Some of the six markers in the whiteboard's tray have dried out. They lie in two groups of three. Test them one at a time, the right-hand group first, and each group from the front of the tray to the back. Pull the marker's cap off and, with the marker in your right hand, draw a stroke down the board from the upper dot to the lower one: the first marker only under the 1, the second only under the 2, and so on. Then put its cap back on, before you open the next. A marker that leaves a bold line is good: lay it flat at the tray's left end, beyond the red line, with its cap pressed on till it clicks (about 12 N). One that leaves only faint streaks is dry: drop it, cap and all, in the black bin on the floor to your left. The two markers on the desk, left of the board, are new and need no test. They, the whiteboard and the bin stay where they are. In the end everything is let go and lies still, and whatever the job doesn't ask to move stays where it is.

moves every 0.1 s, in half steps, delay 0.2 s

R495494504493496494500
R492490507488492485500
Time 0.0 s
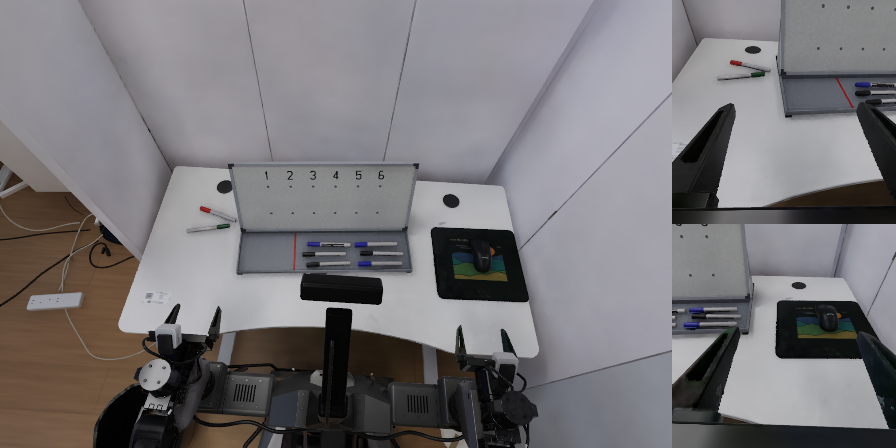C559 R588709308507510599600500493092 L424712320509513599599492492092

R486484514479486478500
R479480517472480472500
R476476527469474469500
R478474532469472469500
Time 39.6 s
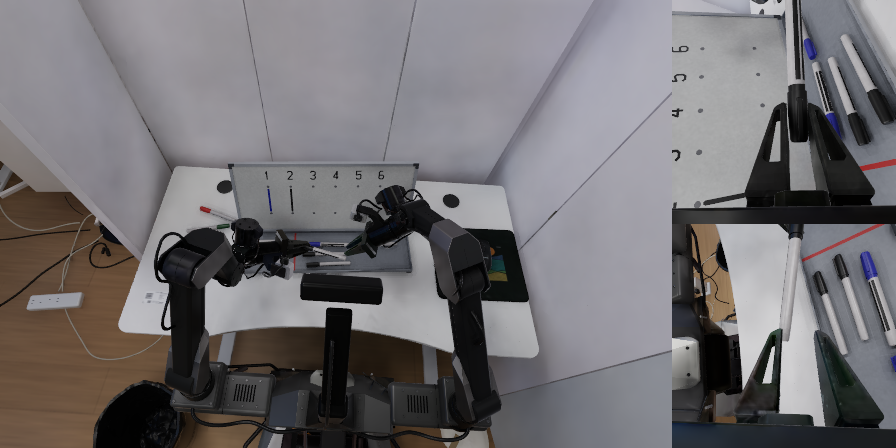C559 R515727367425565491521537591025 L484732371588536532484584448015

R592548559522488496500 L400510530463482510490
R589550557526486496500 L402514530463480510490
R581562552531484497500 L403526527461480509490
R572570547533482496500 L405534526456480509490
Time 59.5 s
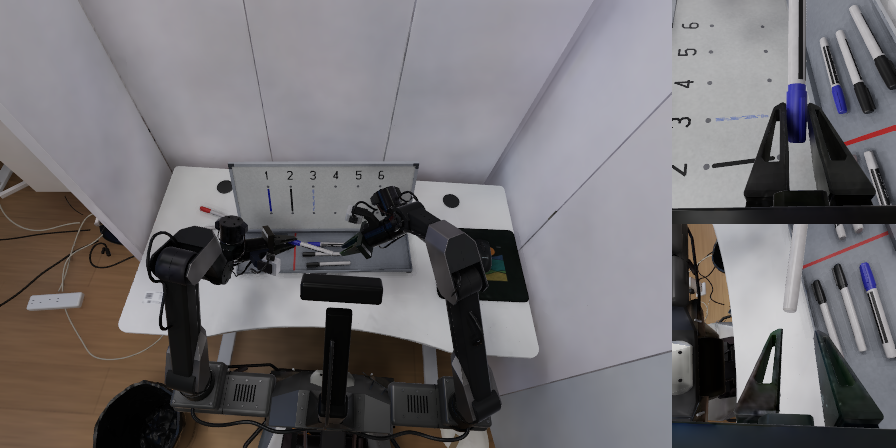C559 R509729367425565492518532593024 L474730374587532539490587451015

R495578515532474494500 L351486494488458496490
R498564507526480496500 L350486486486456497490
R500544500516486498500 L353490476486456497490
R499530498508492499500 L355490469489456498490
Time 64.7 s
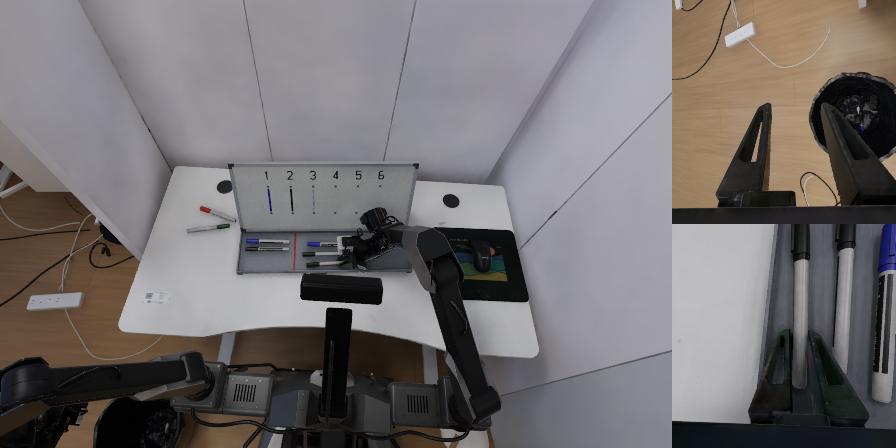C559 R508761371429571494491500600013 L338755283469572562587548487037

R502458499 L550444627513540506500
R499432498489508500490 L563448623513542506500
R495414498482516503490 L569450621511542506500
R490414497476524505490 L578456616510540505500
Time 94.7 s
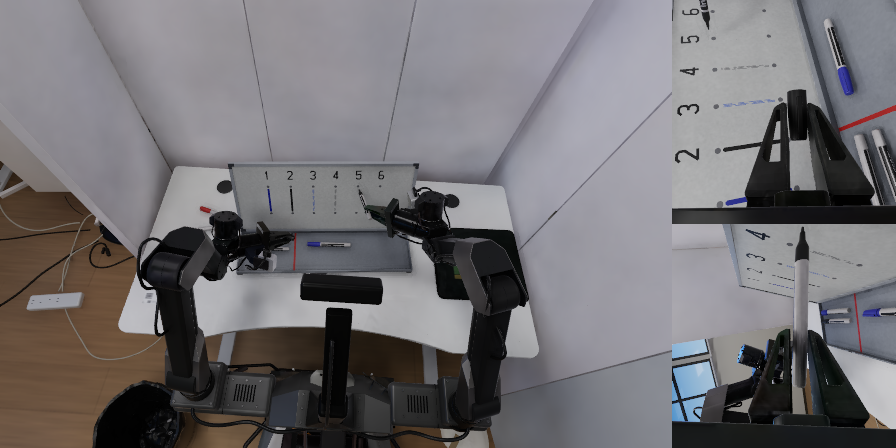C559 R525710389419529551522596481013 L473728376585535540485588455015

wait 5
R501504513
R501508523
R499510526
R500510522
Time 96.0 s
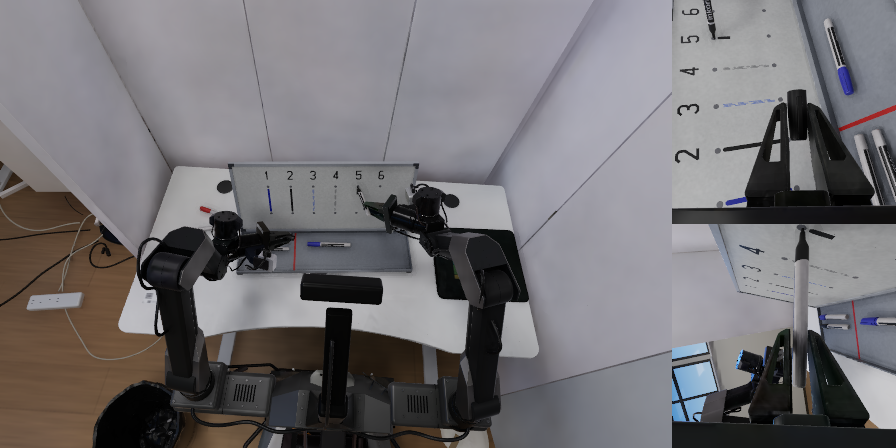C559 R525713393418529550521596480013 L473728376585535540485588455015

R502568478
R501572476
R501574476
R503576475
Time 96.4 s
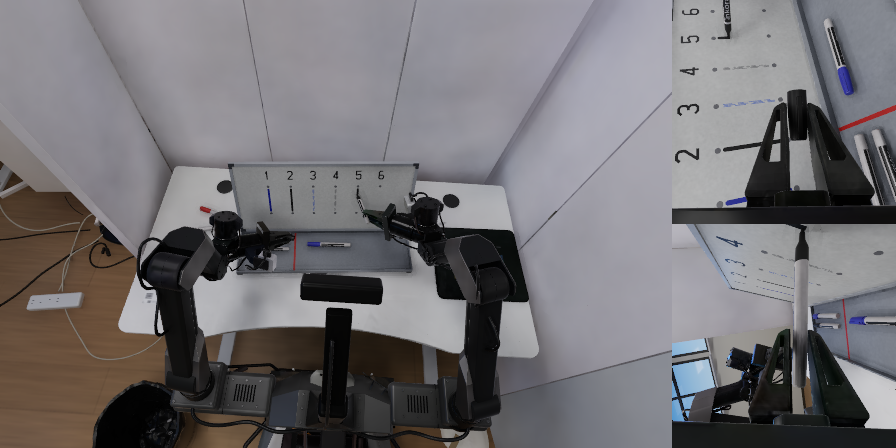C559 R525721391418527550521596483013 L473728376585535540485588455015

R502566478
R503558481
R502536489
R502522493
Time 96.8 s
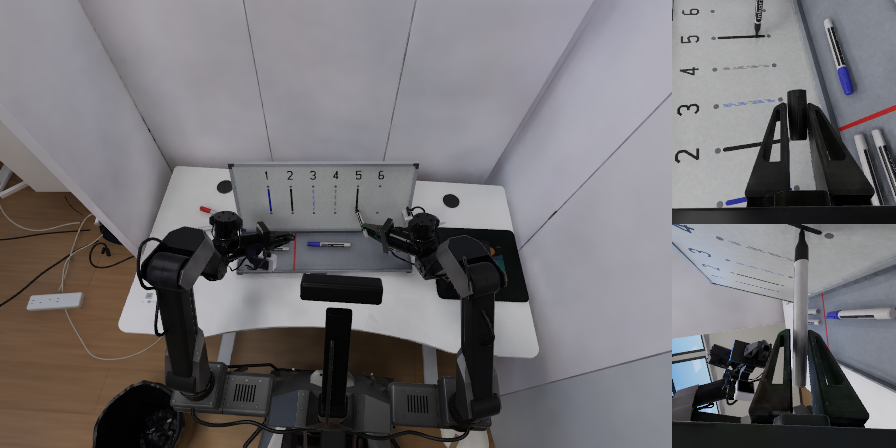C559 R525732387418527550521596483013 L473728376585535540485588455015

R502502478
R502490461
R504488451512484491490
R505486453526468485490
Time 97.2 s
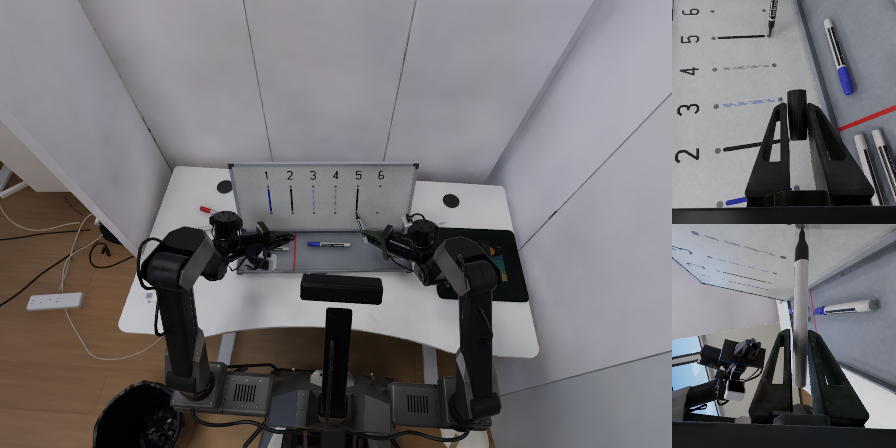C559 R526736383418529550522596480013 L473728376585535540485588455015

R504496462527464481490
R501498470526464479490
R487492477527462481490
R480486482529462482490
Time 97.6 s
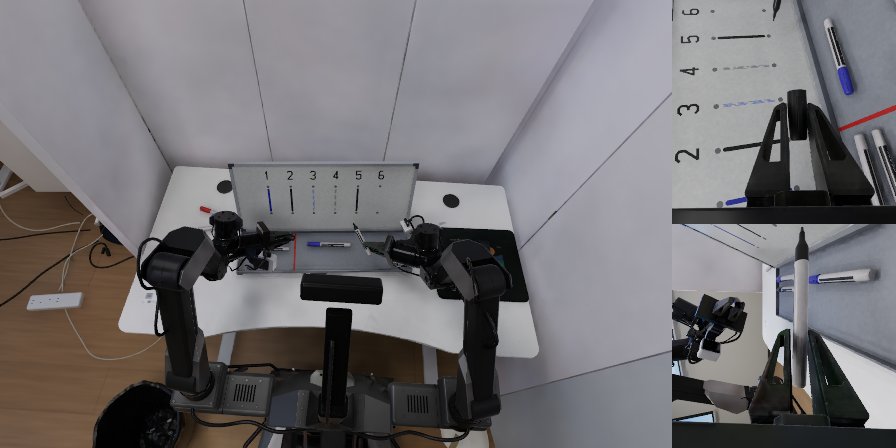C559 R526736374412532536535593503013 L473728376585535540485588455015

R472486483529462480490
R466484483529462480490
R458480486529460480490
R457480489529460480490
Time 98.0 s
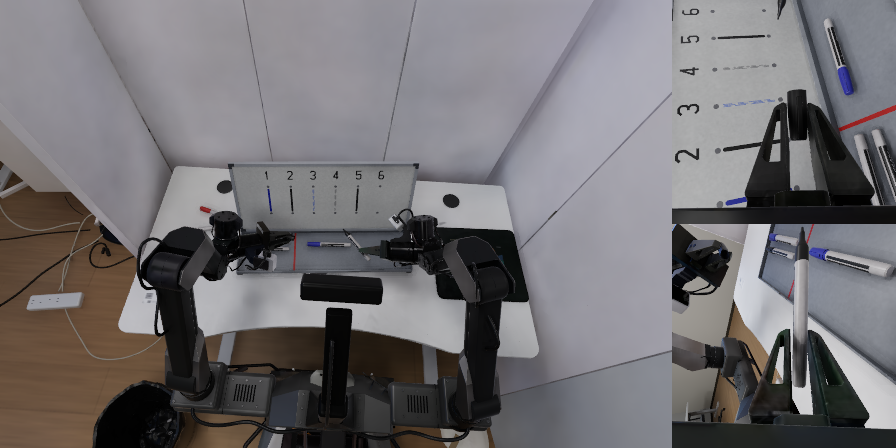C559 R522735370410540519544583533013 L473728376585535540485588455015

R458482491529460480490
R458486491529460480490
R460486492529462480490 L519504493499504496490
R462486491529462480490 L535508486497508493490
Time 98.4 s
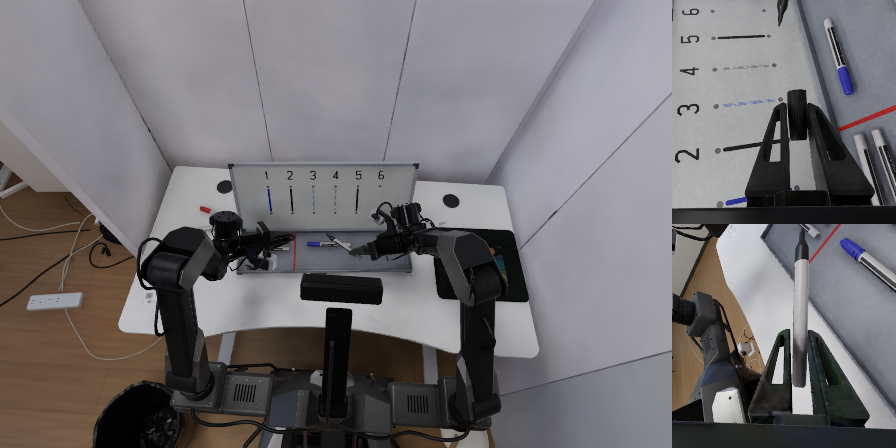C559 R515732367414550503540566563013 L473728376585535540485588455015

R471488492521468483490 L537512485497510493490
R476490494516474487490 L526520485494508496490
R486494497512484491490 L514514492495504498490
R491496499509490494490 L507508495
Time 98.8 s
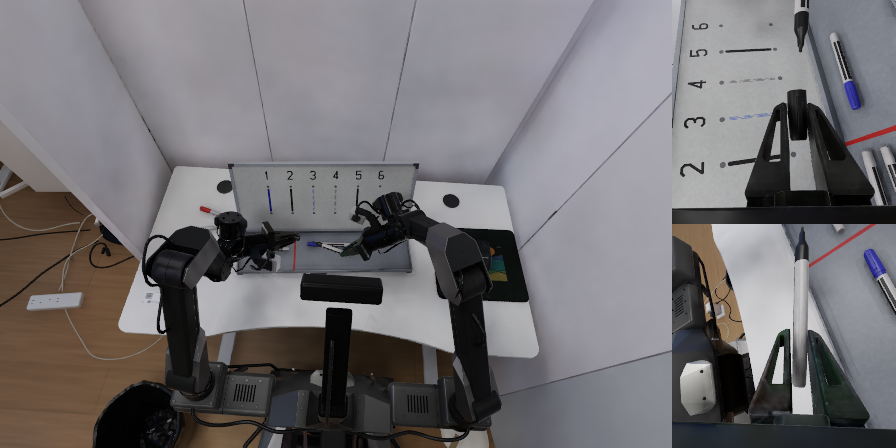C559 R509730365421561493531549581013 L477727376587531538487589457015

R497498497505494496490 L505504496
L503502497
L503504497
L503504497
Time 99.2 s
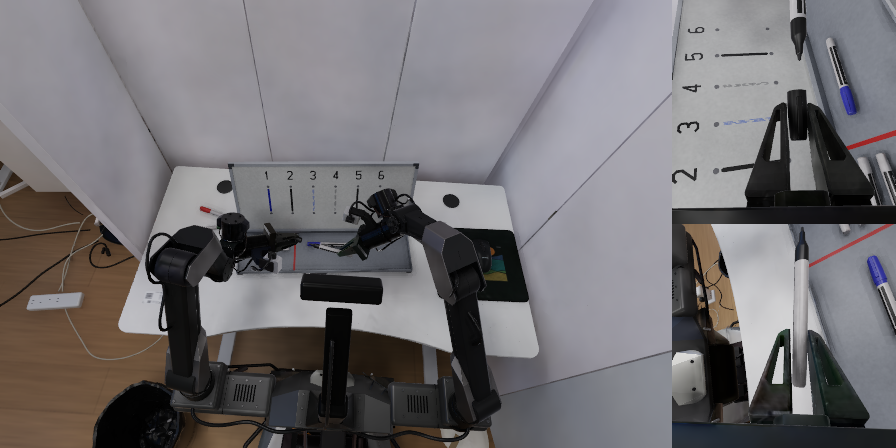C559 R508729365424565491526543587013 L478729375588531536487589455015

L503502497
hold
hold
hold
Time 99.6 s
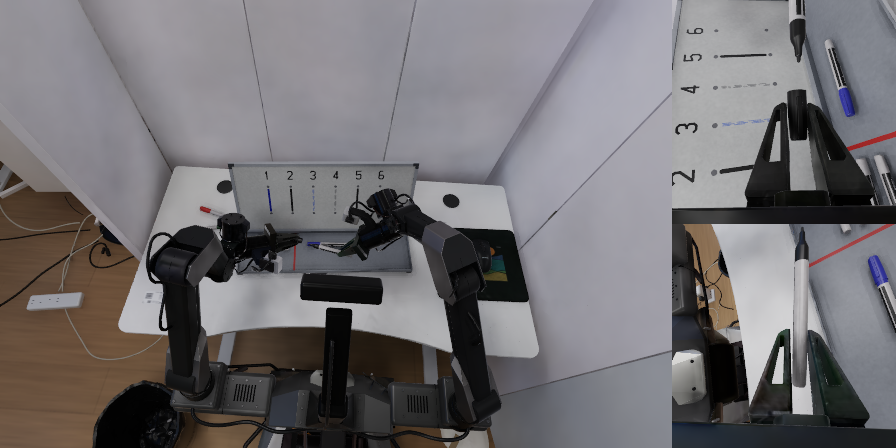C559 R507729365425565491526542587013 L479729375588531536487588455015

hold
L502500493501502502490
L503502486
L508504488
L512504493
L517500495
L519500495
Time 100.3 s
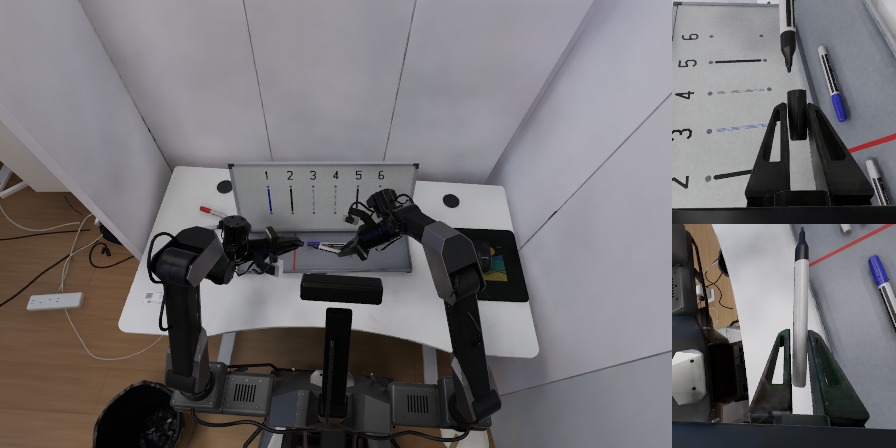C559 R507729365425565491526542587013 L479730372589532534486588454015

L528498494
L535498491
R495500504 L539498489
R493500503 L539498491
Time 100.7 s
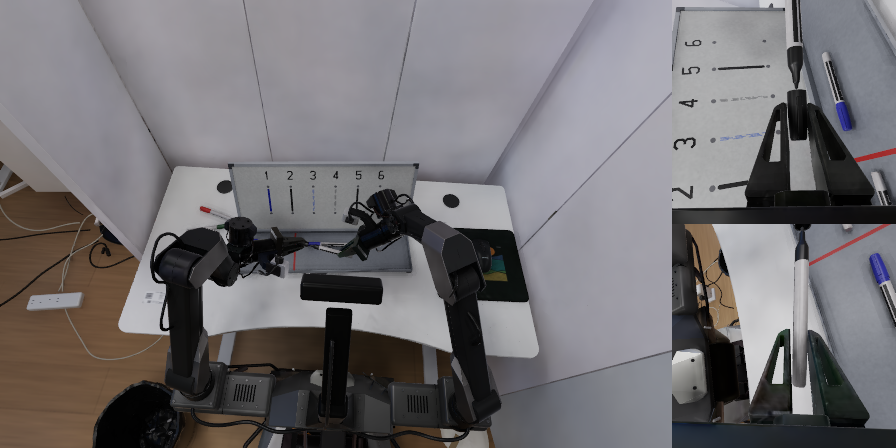C559 R508729364425565490526543587013 L484729372588531535487588455015

R489500504 L533498491
R483500507 L529500491
R479498506 L530498488
R474498506 L535494484502508499490
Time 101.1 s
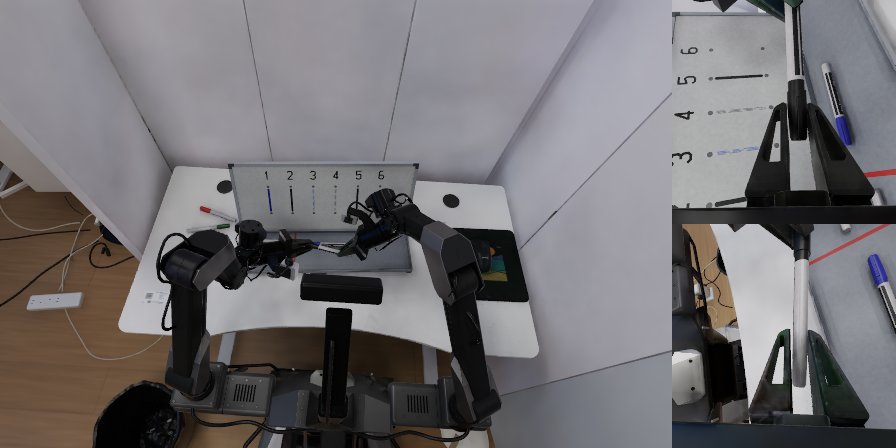C559 R507729365426566491527542587013 L489730371587533537487588454015

R475496503504498505490 L533492481503512497490
R475494501505496507490 L532490477502514495490
R477494501505496507490 L528488478502514495490
R477494501505496507490 L527488476502514495490
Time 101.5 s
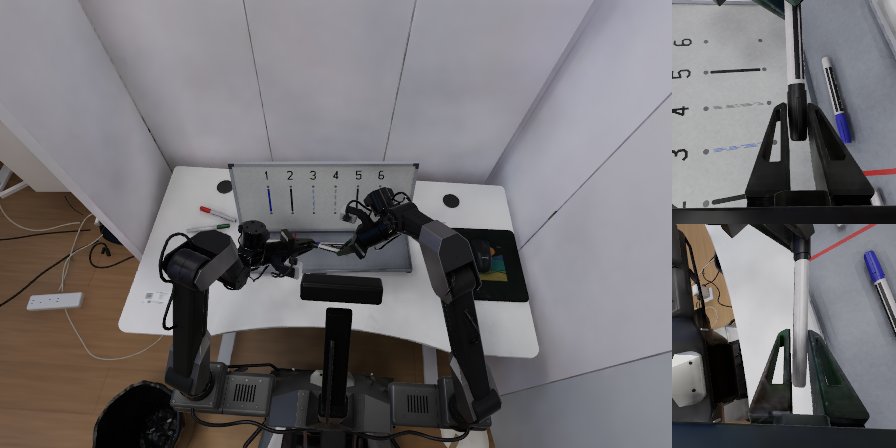C559 R507730366427567491529543586013 L489731372585535540487587453014

R477492501505496507490 L527488476502514495490
R476492499505496507490 L527488476502514495490
R477492501505496507490 L527488476502514495490
R477492501505496507490 L527488476502514495490
R477492501505496507490 L527488476502514495490
R477492501505496507490 L527488476502514495490
R476494499505496507490 L527490476500514496490
R477492501505496507490 L527490476500514496490
R477492501505496507490 L527490476502514495490
R477492501505496507490 L528488478502514495490
R477492501505496507490 L528488478502514495490
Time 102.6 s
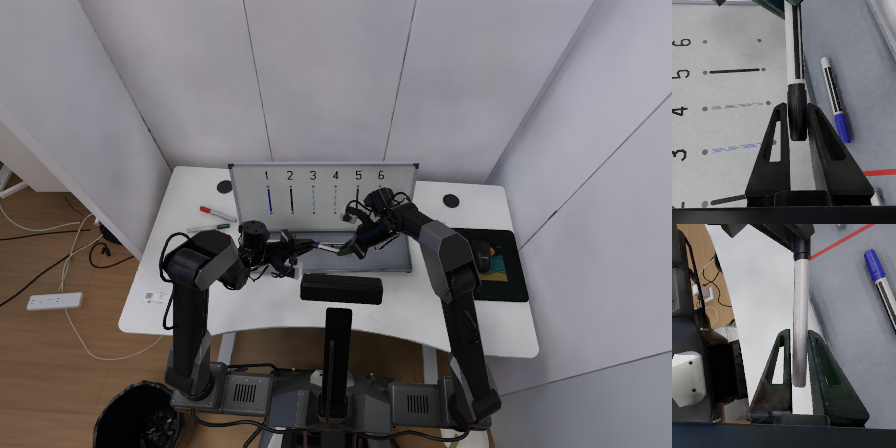C559 R507730366427568491529543585013 L489731372585535540487587453014

R492492497505496507490 L514488482502514495490
R507492491505496507490 L500488485502514495490
R504492494507496506514 L499490487501512497490
R500496500503500503513 L500494496
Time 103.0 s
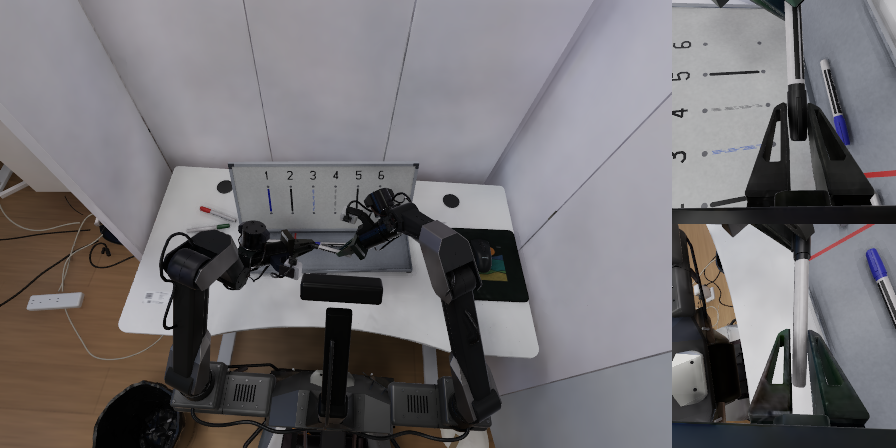C559 R507730365426567490528544586013 L490731371586534538486587453014

R500496504503502501509 L500496500
L500494504
L499496503
L499496503
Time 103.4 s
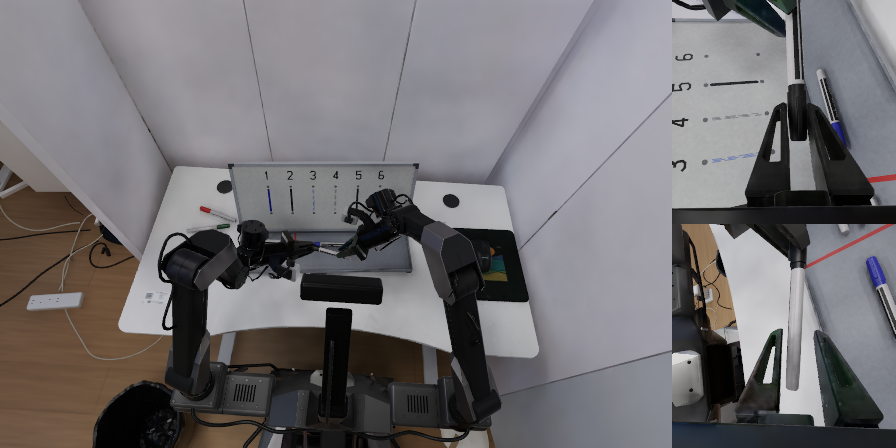C559 R507729365425565491526542587024 L490731369588533534485587453014

R517488500 L486498508
R531476503 L474498510
R533480502 L440504517486492503490
R526492501 L414508523471488507490
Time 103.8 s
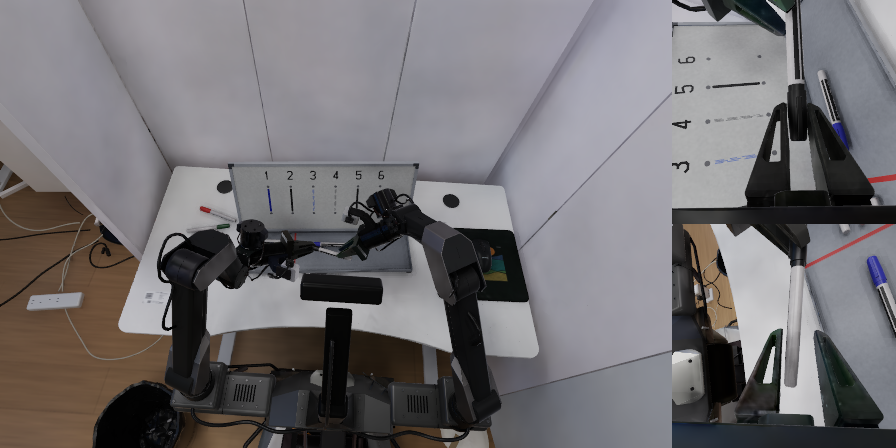C559 R507729365425565491526542587024 L490730369589533533484587454014

R506520532512492497500 L401506526462484508490
R491544570526484496500 L399504527459480510490
R485566588533482496500 L401512522457480510490
R486576580534480493500 L402516519457482510490
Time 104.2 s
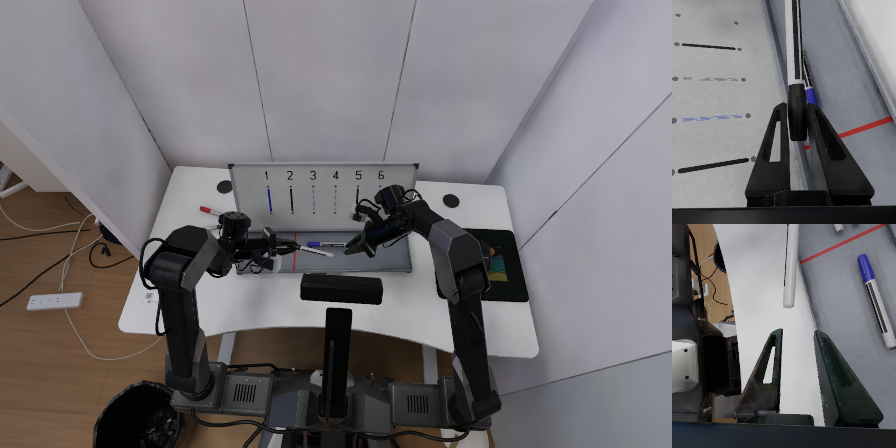C559 R512726366425566492523538590024 L477733371586543529483576438014

R491572564536480494500 L403528516452482510490
R492572550537480496500 L403538516449480512490
R496562529530484495500 L410556512442478512490
R498552516524488495500 L417564509440478513490
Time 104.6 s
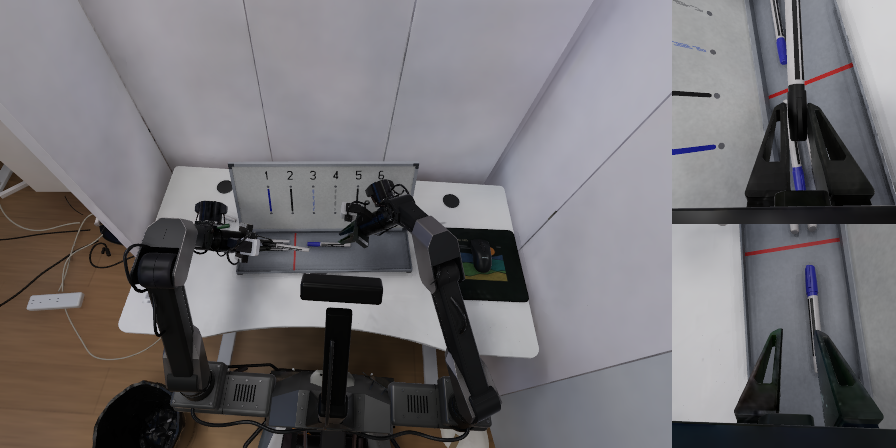C559 R509739382428569499510512599024 L459735373579557523486553416014

R500538504514492497500 L439578504444482511490
R502526499508496499500 L457590504450484509490
R502512499 L478584500468490506490
R501506497 L491572499486496501490
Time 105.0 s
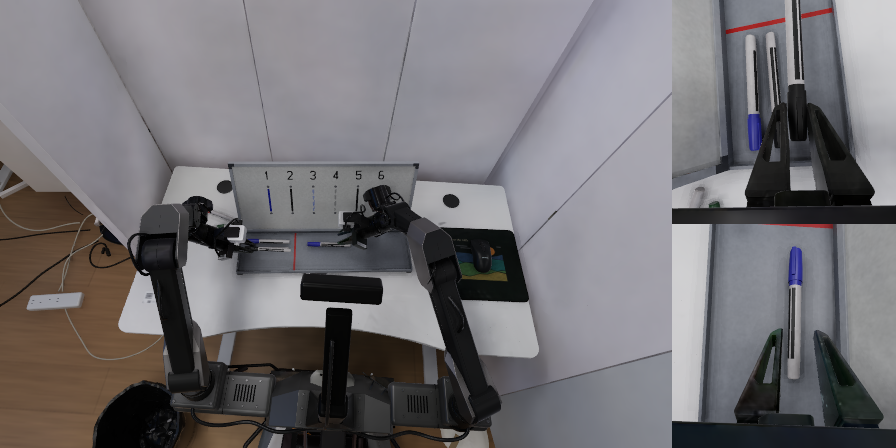C559 R508749387429570505500493600024 L444745375571570509495518402014

L497548497
L497532497
L497520497
L497514499
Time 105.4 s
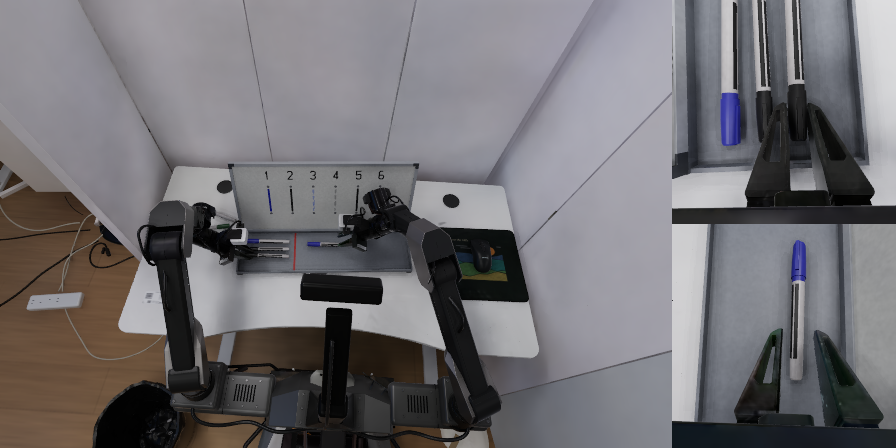C559 R508751386429570505500492600024 L442758376569572502498504400014

L497508499
L499506496
L499506496
L499504498
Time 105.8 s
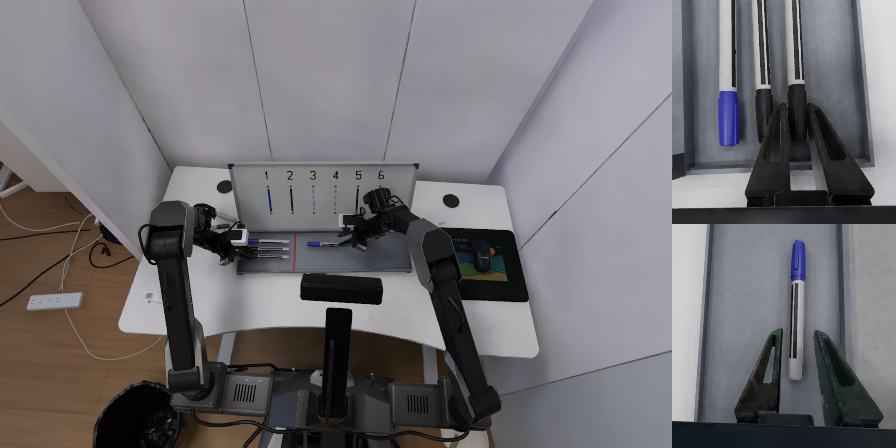C559 R508751386429570506500492600024 L441759376569572502498505400014

L497504499
L497504499
hold
hold
